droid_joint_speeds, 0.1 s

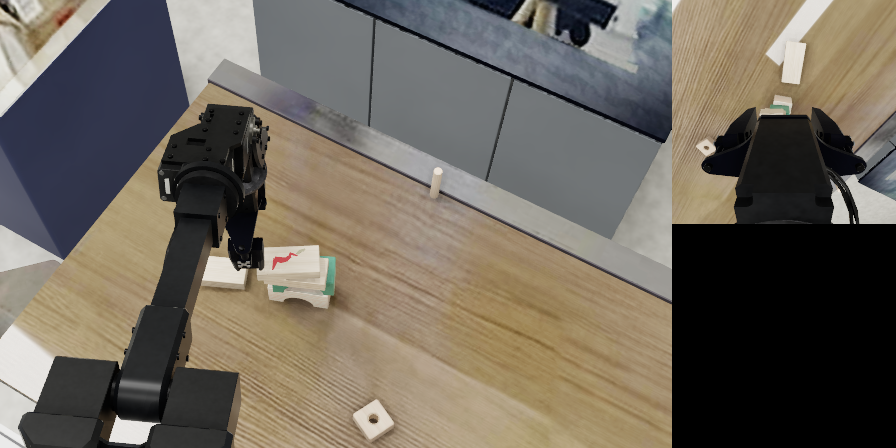R joints 23 16 3 1 70 -97, 329 136 117, 1 1 -100, 87 49 1, 55. Camera 7 -125 841, 44 24 -87, 47 -88 0

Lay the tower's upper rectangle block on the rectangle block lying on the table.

[-0.19, -0.02, 0.06, 0.00, -0.02, -0.23, 0.00]
